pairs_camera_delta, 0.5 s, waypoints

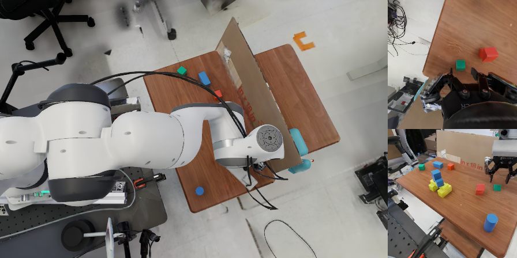R 186 110 996, -1 26 97, -72 -68 17, 59. Camera 1029, 0 -25 -97

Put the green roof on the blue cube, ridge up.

position x=-2 y=+6 z=+21 rotation rx=+0.1 ry=+0.0 rz=+0.0 grip=+1
